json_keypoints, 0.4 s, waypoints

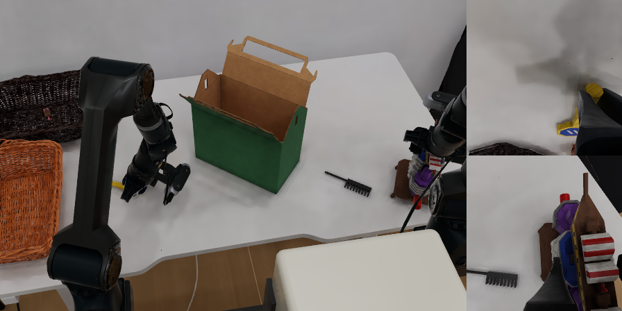R 215 -402 148, 39 -22 -89, -49 -87 1, 56. L 336 251 19, 19 33 -92, -86 52 0, 14. Camera -399 157 989, 63 -12 -77, -19 -98 0
{"right": {"points": [168.3, -375.3, 254.7, 233.5, -369.1, 147.3, 196.5, -435.2, 147.8]}, "left": {"points": [312.7, 212.0, 129.5, 321.5, 260.2, 18.6, 350.7, 242.5, 18.5]}}

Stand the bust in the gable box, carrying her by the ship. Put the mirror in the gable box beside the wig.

{"right": {"points": [175.0, -376.4, 259.8, 244.8, -372.1, 154.8, 206.9, -439.8, 155.6]}, "left": {"points": [312.3, 211.2, 156.2, 327.4, 256.2, 45.5, 344.5, 245.8, 45.5]}}
